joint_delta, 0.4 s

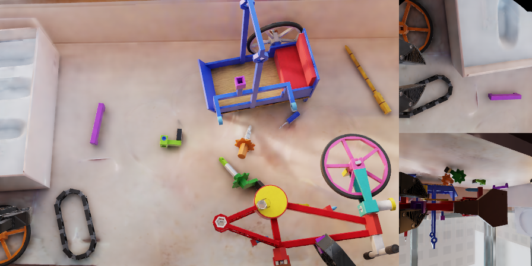R joints 53 -36 3 -110 80 -13 -43, 225 -172 114, 80 60 0, 0 0 100, 18. L joints -26 110 -65 -127 105 22 6, 274 392 106, 34 -23 -91, -7 -97 22, 32. Camera 159 0 909, 32 6 -94, 2 -100 -6

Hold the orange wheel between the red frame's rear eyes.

R500499500499499500500482 L528515433571553454581501
